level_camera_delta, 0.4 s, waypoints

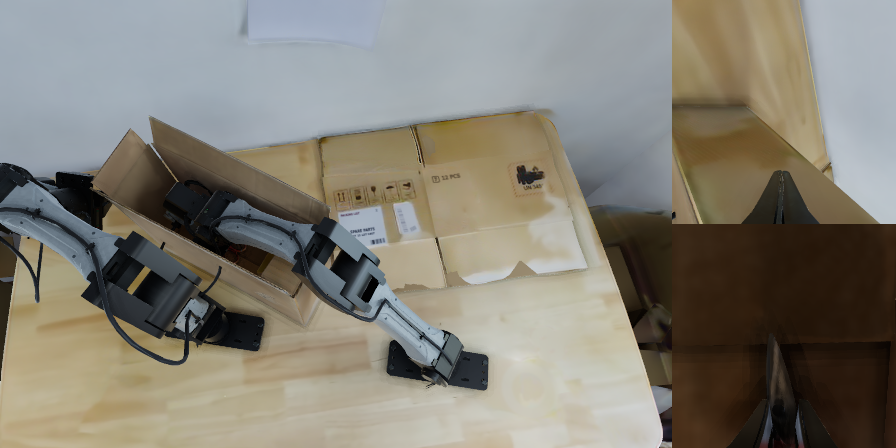R -263 942 327, -27 95 14, 47 1 88, 14. L -418 760 350, 19 82 54, 11 -56 82, 0. Camera 970, 0 93 36, 100 0 0

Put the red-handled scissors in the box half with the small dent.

R509506495500500500486 L500500500500500500500
